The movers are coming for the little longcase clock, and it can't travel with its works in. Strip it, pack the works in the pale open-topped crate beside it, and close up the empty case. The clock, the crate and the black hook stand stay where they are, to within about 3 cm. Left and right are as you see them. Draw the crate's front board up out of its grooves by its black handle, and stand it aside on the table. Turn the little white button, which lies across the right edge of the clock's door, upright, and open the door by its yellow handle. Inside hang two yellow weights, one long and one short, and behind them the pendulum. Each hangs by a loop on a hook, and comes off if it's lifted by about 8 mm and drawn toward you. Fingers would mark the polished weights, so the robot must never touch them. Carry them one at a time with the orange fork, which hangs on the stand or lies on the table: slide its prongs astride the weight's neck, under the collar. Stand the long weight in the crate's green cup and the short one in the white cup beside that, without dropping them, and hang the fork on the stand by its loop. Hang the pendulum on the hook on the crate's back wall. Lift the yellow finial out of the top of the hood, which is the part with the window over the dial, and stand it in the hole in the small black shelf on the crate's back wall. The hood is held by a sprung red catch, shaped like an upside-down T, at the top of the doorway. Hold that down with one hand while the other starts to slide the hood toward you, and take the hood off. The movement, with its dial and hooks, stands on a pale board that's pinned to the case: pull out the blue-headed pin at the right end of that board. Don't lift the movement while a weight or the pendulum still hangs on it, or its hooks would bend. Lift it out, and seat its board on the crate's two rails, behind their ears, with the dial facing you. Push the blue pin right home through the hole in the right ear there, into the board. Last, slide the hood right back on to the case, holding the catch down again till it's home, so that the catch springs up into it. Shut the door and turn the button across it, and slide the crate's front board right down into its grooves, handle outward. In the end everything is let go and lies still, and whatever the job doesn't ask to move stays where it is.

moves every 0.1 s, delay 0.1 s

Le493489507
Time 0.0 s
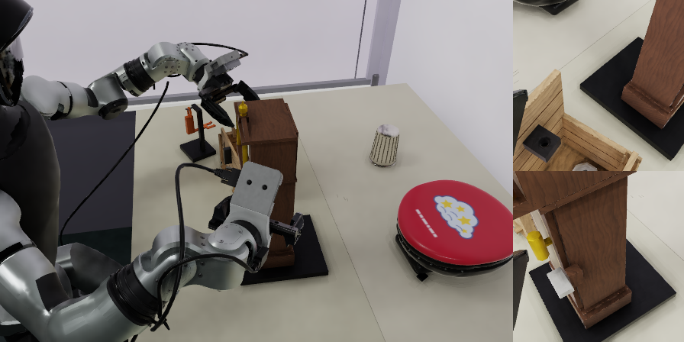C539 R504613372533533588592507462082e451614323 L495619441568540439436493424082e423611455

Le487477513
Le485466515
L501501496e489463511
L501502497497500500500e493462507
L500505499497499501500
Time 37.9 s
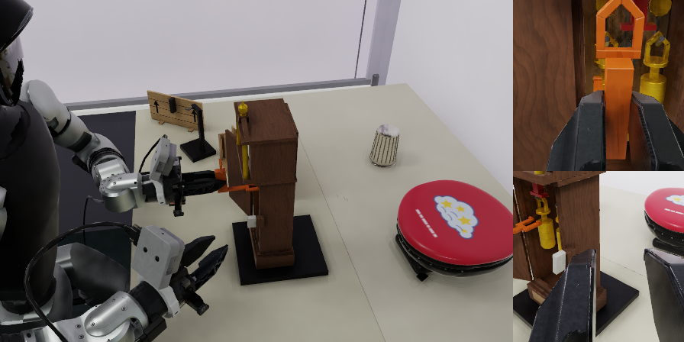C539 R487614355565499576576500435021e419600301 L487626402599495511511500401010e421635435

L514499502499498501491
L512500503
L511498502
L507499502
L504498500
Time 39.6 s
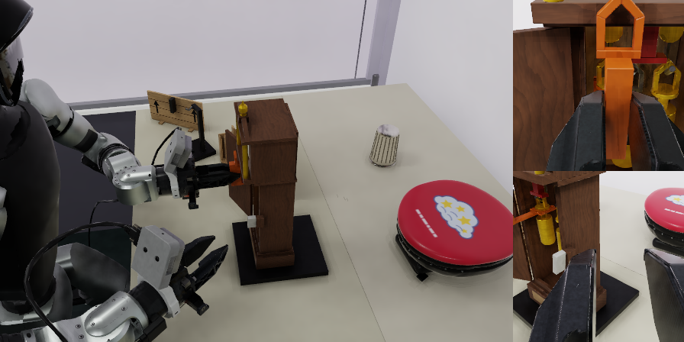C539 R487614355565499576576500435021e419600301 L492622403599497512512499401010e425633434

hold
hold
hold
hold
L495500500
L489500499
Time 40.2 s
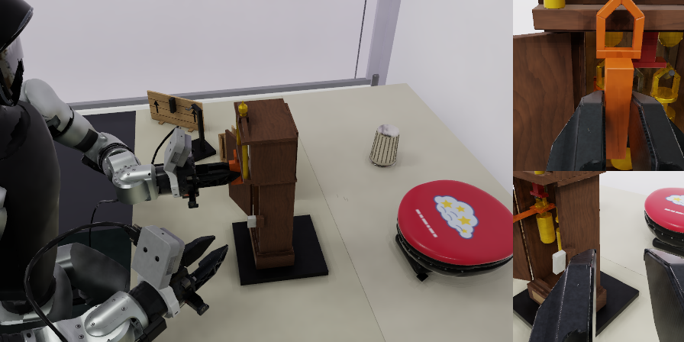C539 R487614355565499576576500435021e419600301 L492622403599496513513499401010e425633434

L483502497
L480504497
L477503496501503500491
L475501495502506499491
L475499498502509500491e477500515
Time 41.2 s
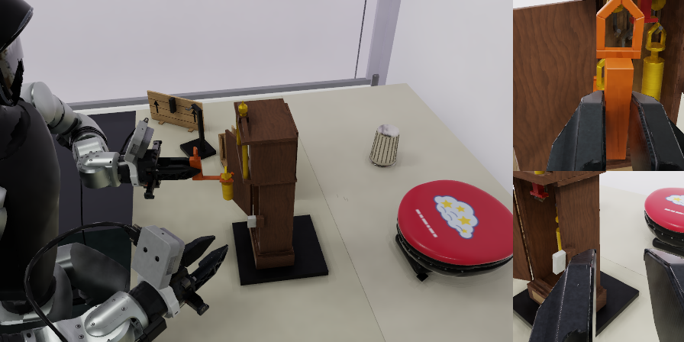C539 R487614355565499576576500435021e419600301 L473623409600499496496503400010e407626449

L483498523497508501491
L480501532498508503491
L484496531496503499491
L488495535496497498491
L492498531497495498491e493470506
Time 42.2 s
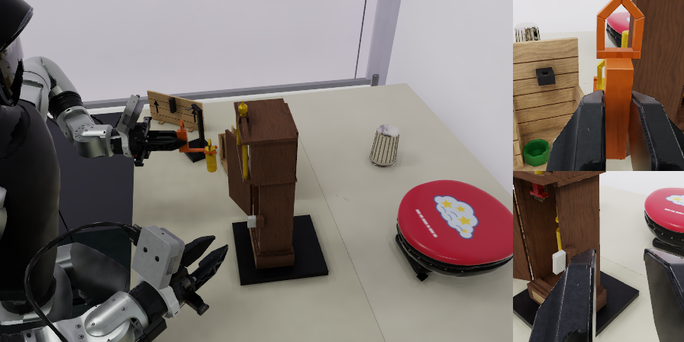C539 R487614355565499576576500435021e419600301 L467626431600499504504495400010e395609458

L518536511503482503491
L513531508504486504491
L512527508504490504491
L512521507504492503491
L513519506502493502491
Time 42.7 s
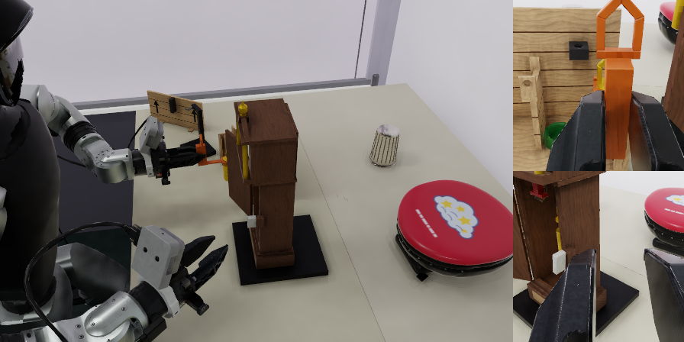C539 R487614355565499576576500435021e419600301 L475636433597500524524496403010e399624452

L509516506503494502491
L507514505502496502491
L506511504502497501491
L506509504502498501491
L506508503502498501491
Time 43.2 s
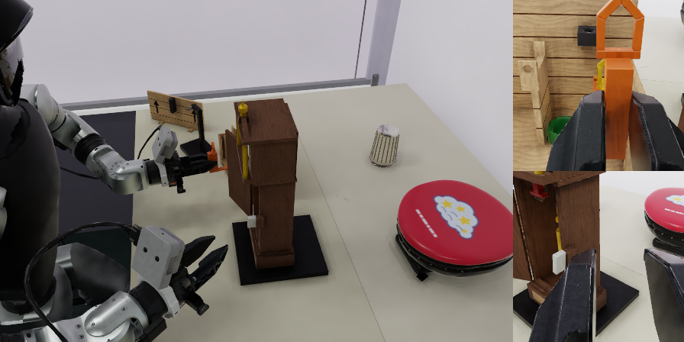C539 R487614355565499576576500435021e419600301 L479641435595501530530497405010e403629448

L506507503501498500491
L505508502501498501491
L503506502
L501503501
L500503501
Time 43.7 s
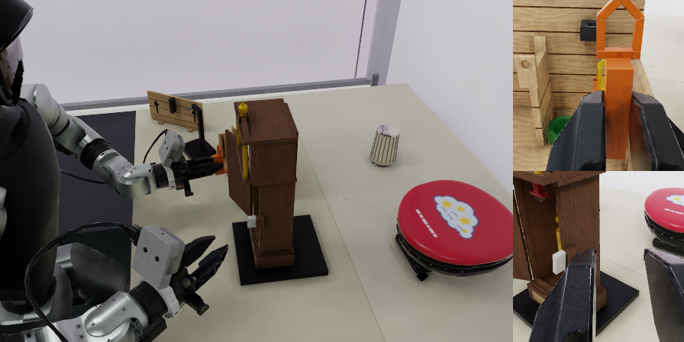C539 R487614355565499576576500435021e419600301 L482643435595501533533498406010e405631446

L499503501
L499503501
L499502500
L499502500
L499502500
L499502500
L499502500
L499502500
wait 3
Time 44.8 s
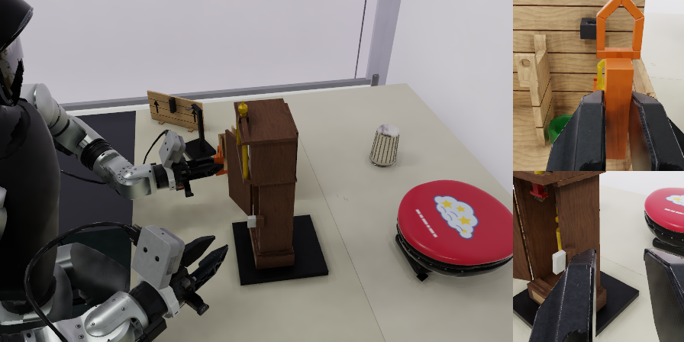C539 R487614355565499576576500435021e419600301 L481643435595502533533499405010e405631446

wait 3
L505500502
L509501503
L513501505
L514501505
L515500505
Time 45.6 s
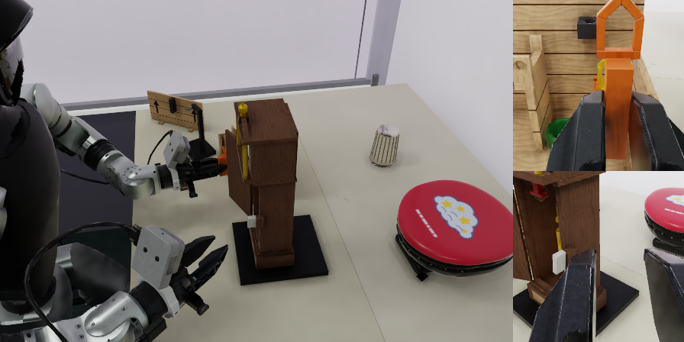C539 R487614355565499576576500435021e419600301 L485644436595502532532500405010e407631446

L515500505
L510500504
L505500503
L502502502
L502504501
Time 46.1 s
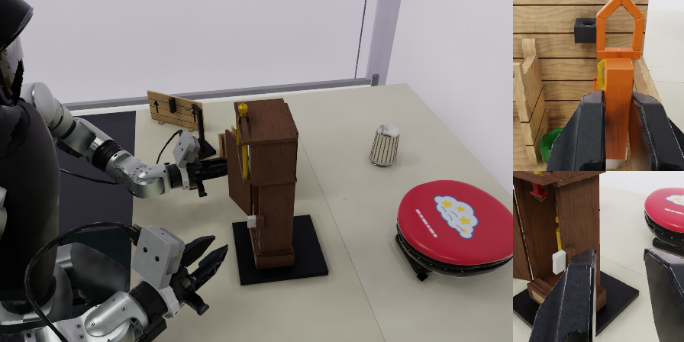C539 R487614355565499576576500435021e419600301 L488645437595502532532500405010e409631445

L501506501
L501507500
L501504500
L500505499
L500506499
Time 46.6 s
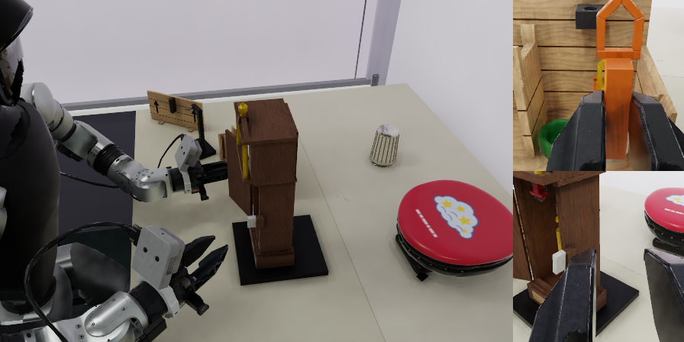C539 R487614355565499576576500435021e419600301 L488648438594502533533499406010e409633443

L500507499
L500507500
L500505500
L500503499
L499501499
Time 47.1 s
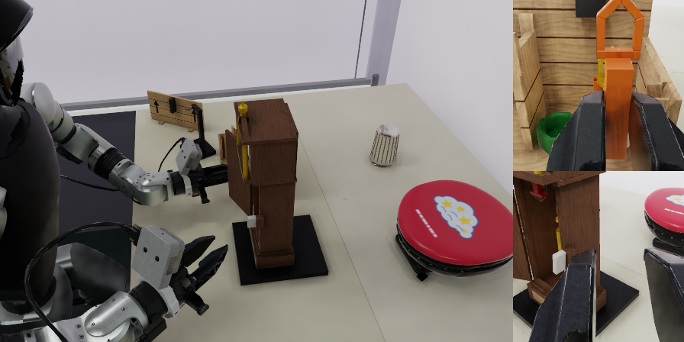C539 R487614355565499576576500435021e419600301 L489650438594502533533499406010e409633442

hold
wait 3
L494500497
L488500495
L484499494
L483497494
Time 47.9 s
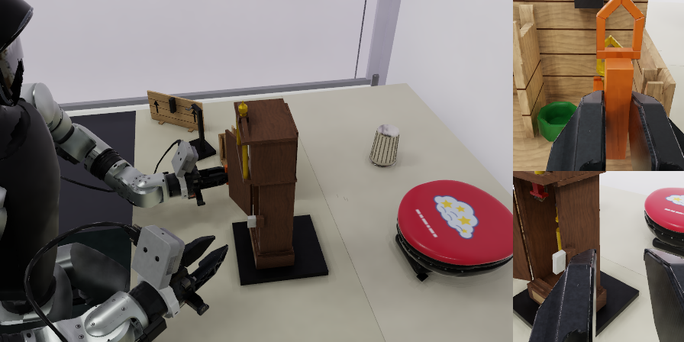C539 R487614355565499576576500435021e419600301 L485650436595502532532499405010e406633443

L478491496
L472486497
L470479495500504499491
L472475491500508499491
L476470487500514499491
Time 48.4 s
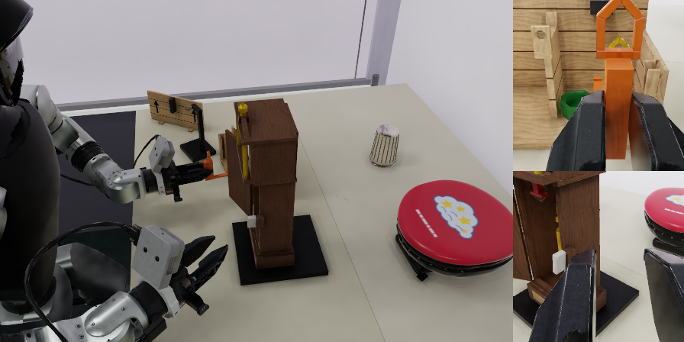C539 R487614355565499576576500435021e419600301 L473644435596502529529500404010e399627448

L479468484499518500491
L483467481498521500491
L486468480497521500491
L492474476497516499491
L496479473497510499491
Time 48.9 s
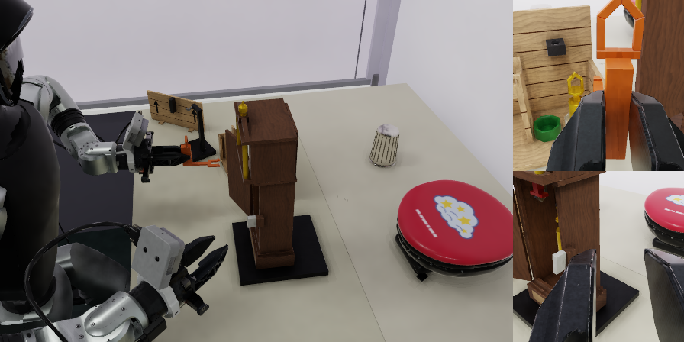C539 R487614355565499576576500435021e419600301 L466631429600502501501501400010e395616456

L503487466498505500491
L507492462
L506497469
L506500469502501503491
L507501467502500503491
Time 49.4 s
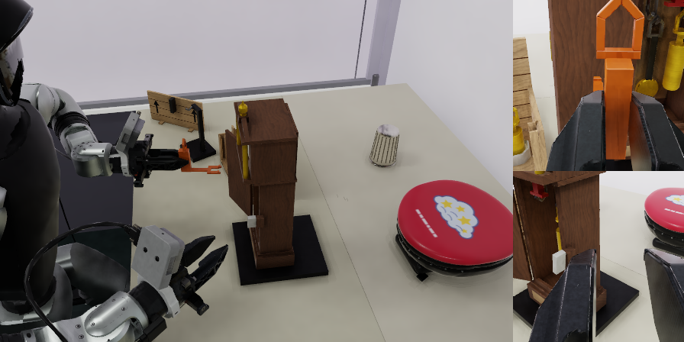C539 R487614355565499576576500435021e419600301 L469626414600500496496498400010e401623452

L508499465
L512502468503500502491
L515503472503499501491
L513505480502499502491
L513508487503497502491
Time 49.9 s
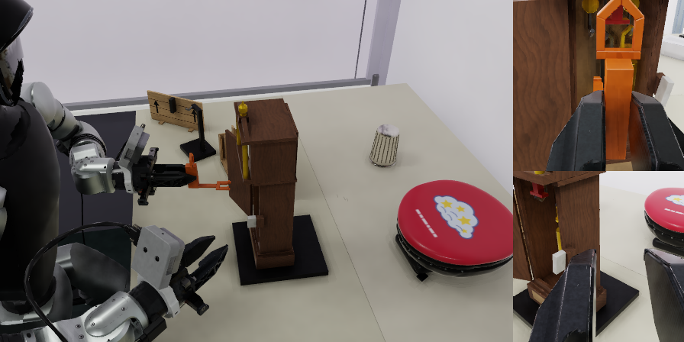C539 R487614355565499576576500435021e419600301 L475624400600498496496497400010e412633442

L515507489502497501491
L516505488501497500491
L513504492501497499491
L510503494501497499491
L509502495
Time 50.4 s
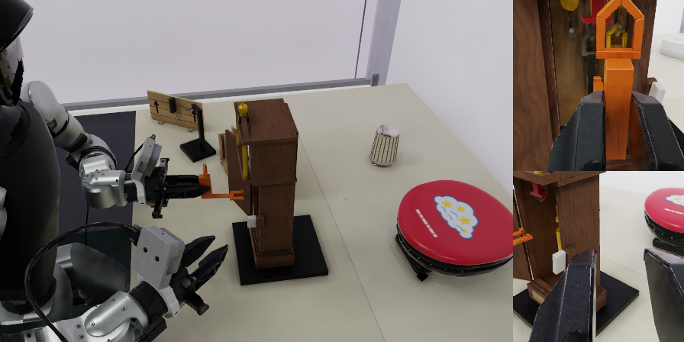C539 R487614355565499576576500435021e419600301 L480625397600498501501499400010e417636435

L508501494501498499491
L508501495
L508501495500498499491
L508501495
L506500495
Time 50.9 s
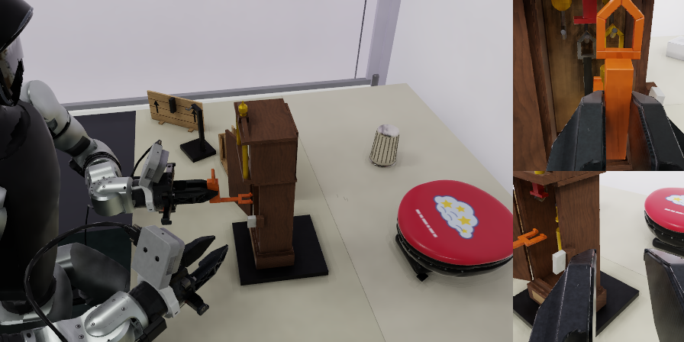C539 R487614355565499576576500435021e419600301 L483626395600497503503500400010e420636432

L504499497
L502498498
L501498498
L500499498
L500499498
L500499498
L500499498
L500499498
L500499498
L500499498
hold
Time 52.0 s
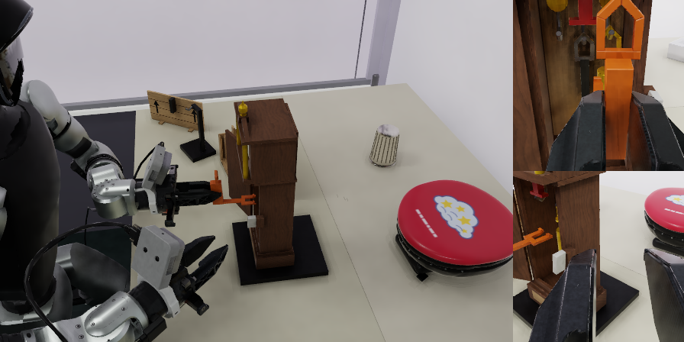C539 R487614355565499576576500435021e419600301 L484626394600497504504500400010e421637431

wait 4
L506500500500499500491
L511499500500498499491
L515499501
L516500502499497500491
L516501502
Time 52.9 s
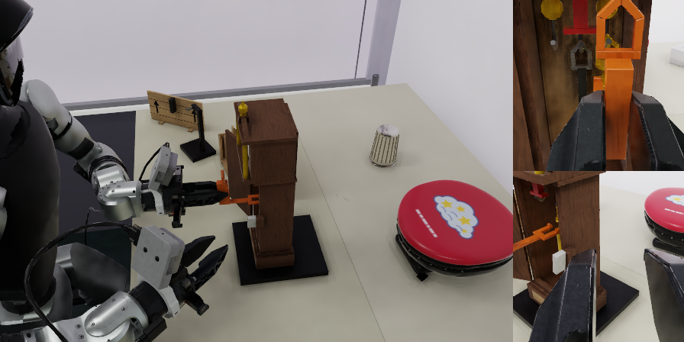C539 R487614355565499576576500435021e419600301 L488625394600495506506500400010e423636429

L514501501
L512501502
L511501502
L507501501
L504500501
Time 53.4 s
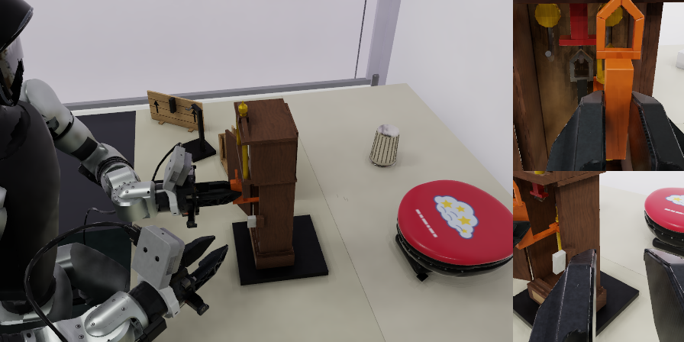C539 R487614355565499576576500435021e419600301 L493625394600496507507500400010e426635428

L501496500
L501493501
L500490500
L500489500
L500492501
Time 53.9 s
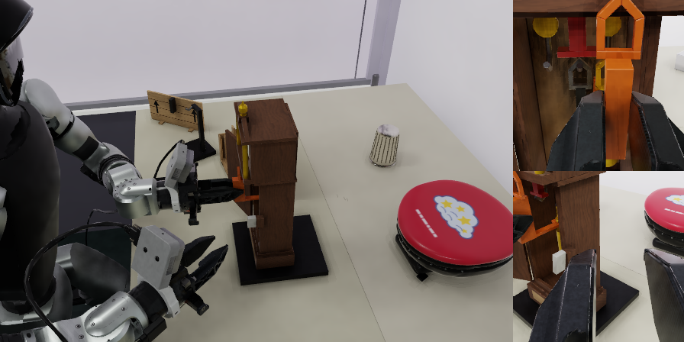C539 R487614355565499576576500435021e419600301 L494623394600496507507500400010e427635428

L500495501
L500497501
L500498501
L500498500
L500498500
L500498500
L500498501
L500498500
L500498500
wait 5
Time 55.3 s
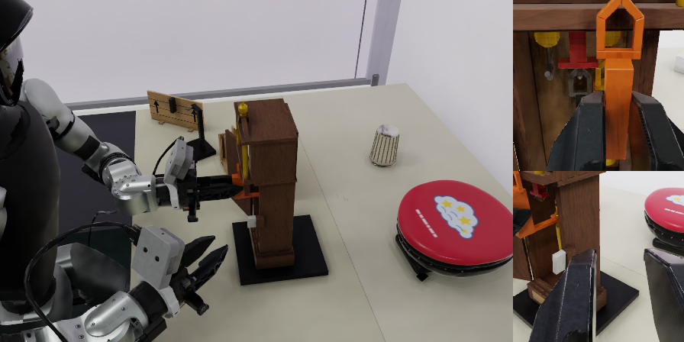C539 R487614355565499576576500435021e419600301 L493622394600496507507499400010e427635427

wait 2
L495500499
L489500498
L483502496
L480504496
L480504499
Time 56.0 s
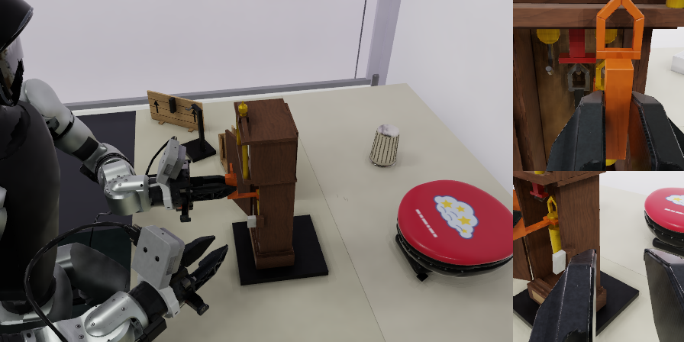C539 R487614355565499576576500435021e419600301 L489622393600496507507498400010e425635429

L480503501502502500491
L478501508502507500491
L474499514502511500491
L473499522500511501491e467490541
L474498524498510502491
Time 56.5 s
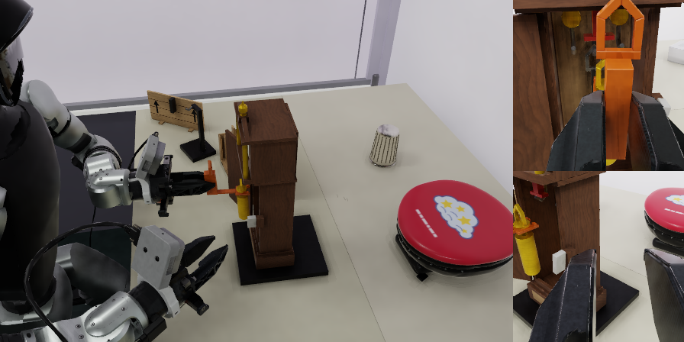C539 R487614355565499576576500435021e419600301 L479623399600497498498502400010e417633438

L480497522497507501491
L482497525497506501491
L481498528497506501491
L481499532498504502491
L483496532497502500491
